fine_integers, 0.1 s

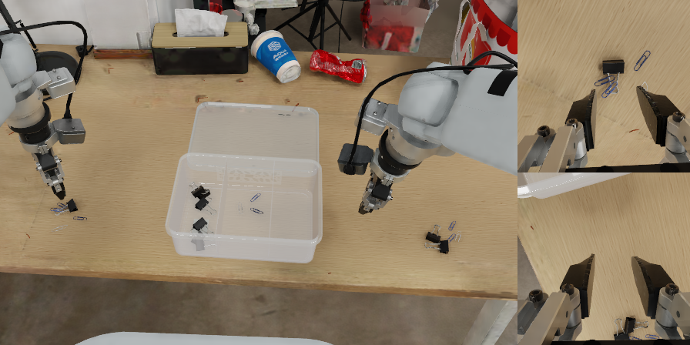R 604 -191 112, 20 12 -97, 94 -31 16, 34. L 648 374 66, 0 1 -100, -84 -54 0, 35. Camera 8 -15 865, 66 1 -75, 4 -100 1
60391,-19149,11171,24958,18309,3603,3425,64752,37404,6553,-27538,15051,77,3459

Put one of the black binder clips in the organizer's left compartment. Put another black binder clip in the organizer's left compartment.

60149,-22865,10199,24786,18701,2933,3557,64786,37498,6530,-27528,15047,72,3463
